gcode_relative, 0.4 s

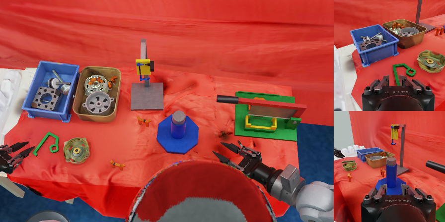R 374 -81 127, 54 77 -33, 82 -57 0, 35. L 349 497 42, 74 -39 -55, -49 -87 -4, 25. Camera -33 21 1107, 46 5 -89, 12 -99 0

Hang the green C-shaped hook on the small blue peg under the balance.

T1 G91 G1 X0.0 Y0.0 Z0.0 A0.0 B0.0 C0.0 S34.0
T2 G91 G1 X-12.4 Y0.7 Z-6.7 A-1.6 B-0.6 C3.6 S24.1
